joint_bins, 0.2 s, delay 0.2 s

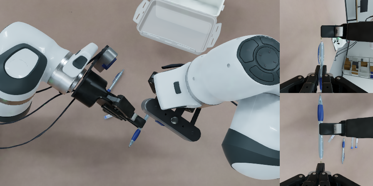R joints 62 -2 -3 -147 -10 169 -83, 289 -60 171, 26 32 -91, 43 81 41, 2. L joints 28 66 -77 -141 -20 171 21, 226 -7 160, -43 -81 -41, -26 -32 91, 8. Camera 0 -3 799, 43 -1 -90, 0 -100 1

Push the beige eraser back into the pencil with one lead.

129 128 128 129 131 126 125 4 128 128 128 128 128 128 128 16
